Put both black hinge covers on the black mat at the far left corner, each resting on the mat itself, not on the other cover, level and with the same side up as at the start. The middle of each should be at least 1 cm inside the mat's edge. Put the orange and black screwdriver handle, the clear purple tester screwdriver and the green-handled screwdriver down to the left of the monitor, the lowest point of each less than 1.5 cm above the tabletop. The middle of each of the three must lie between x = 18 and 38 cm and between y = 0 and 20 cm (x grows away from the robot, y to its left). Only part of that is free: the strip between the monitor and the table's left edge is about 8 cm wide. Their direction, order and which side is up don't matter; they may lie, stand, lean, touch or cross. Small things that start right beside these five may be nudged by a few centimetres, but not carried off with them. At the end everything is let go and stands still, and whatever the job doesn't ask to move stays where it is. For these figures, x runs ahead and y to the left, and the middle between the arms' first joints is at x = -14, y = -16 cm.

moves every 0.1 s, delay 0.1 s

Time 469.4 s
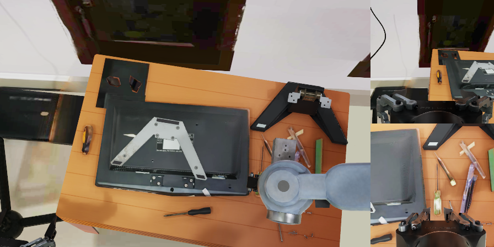C573 R545771294502599517599501485026e627664275 L422738276513559580599496487104e450699134

hold
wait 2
R501511501
R501521502
R503524501
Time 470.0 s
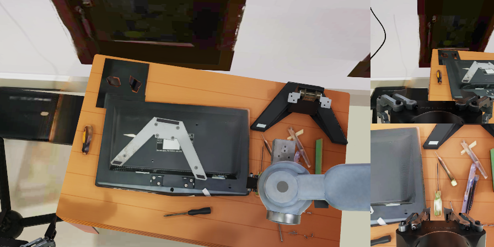C573 R545774294502599517599501485026e627665275 L422738276513559580599496487104e450699134

R503521502
R502516503
R502512502
R501506501500500499494
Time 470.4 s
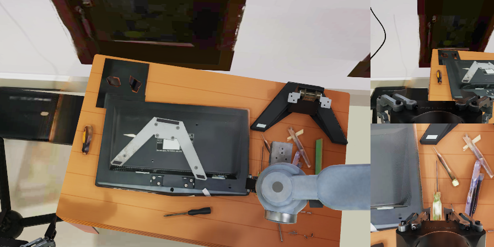C573 R545782295502599517599501485026e625668276 L422738276513559580599496487104e450699134

R501502500500500499494
R500500501500500500489
R501500501500500500490
R501500500500500500493
